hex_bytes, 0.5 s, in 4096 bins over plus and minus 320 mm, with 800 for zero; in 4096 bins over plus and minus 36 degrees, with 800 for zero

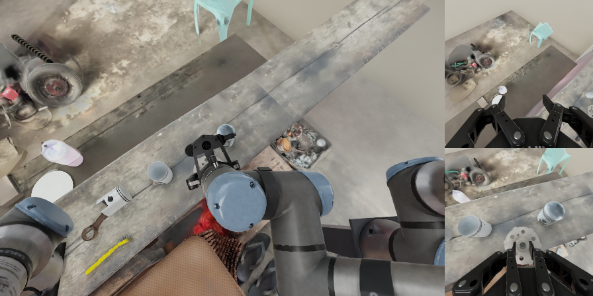R -19 567 127, -15 92 35, 93 1 37, 33. L -564 238 234, 1 89 45, 100 -2 3, 87. Camera 646, 3 95 32, 100 -3 0

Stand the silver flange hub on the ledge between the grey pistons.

8257D8906800800800FFF800800800800800800003
